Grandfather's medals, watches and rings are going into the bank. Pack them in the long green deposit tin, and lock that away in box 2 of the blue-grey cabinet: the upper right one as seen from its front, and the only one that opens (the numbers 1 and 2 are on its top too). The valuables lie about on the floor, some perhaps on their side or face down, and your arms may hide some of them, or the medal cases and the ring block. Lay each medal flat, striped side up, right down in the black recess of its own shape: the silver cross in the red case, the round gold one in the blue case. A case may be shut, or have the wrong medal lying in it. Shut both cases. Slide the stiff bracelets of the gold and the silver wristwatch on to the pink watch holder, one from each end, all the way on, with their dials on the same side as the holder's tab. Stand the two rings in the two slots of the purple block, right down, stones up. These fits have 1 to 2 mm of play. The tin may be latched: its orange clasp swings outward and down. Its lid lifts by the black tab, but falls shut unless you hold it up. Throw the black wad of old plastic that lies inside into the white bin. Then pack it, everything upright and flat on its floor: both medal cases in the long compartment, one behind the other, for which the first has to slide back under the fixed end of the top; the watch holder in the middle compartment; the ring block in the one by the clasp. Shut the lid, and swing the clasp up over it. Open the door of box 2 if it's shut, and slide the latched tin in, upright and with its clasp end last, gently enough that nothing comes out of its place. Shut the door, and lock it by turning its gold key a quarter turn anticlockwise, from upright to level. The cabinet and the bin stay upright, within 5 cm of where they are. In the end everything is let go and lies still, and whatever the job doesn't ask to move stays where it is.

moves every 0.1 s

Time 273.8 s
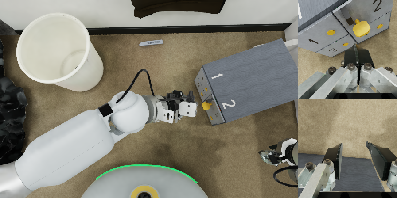C579 R578673239499600501407499462040e632540187 L529672274560574529496539408000e407591215

L499499502
hold
hold
hold
R500500500500500500530 L493494498500500501540
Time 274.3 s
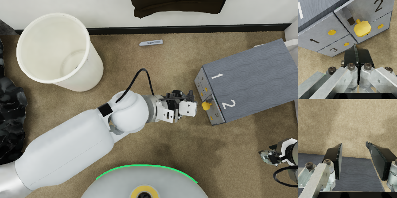C579 R578673239499600501407499462045e632540187 L528672274560575529496539408004e406591215

R500500500500500500530 L487487496500500501540
R500500500500500500521 L482479494500500500540
R500500500500500500506 L480474492500500499540
Re499493508 L484479493501501499529
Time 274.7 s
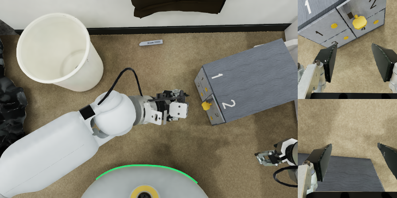C579 R578673239499600501407499463070e631540187 L520664272560575529496539408059e398588213

Re499492509 L489485495501501500517
L496492496500500500505
R498500501 L500497499
L501499499
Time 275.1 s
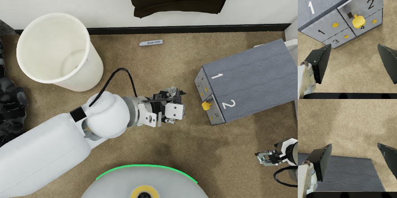C579 R578673239499600501407499462070e631539189 L518662271560575529496539408069e395586212

hold
hold
hold
hold
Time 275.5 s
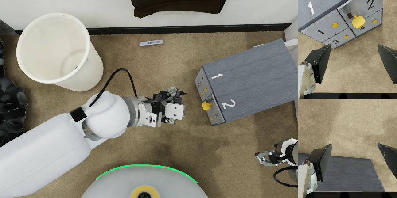C579 R578673239499600501407499462070e631538189 L518662271560575529496539408069e395586212

hold
hold
hold
hold
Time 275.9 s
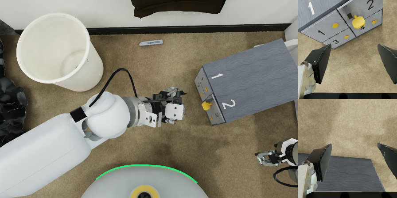C579 R578673239499600501407499462070e631538189 L518661271560575529496539408069e395586212

hold
hold
hold
hold
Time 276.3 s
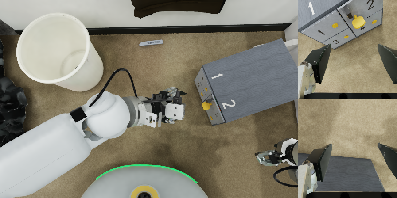C579 R578673239499600501407499462070e631538189 L518661271560575529496539408069e395586212

hold
hold
hold
hold
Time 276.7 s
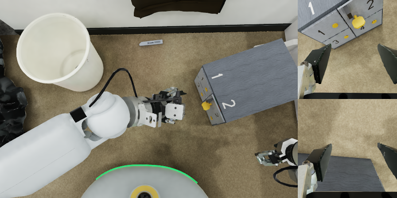C579 R578673239499600501407499462070e631538189 L518661271560575529496539408069e395586212

done
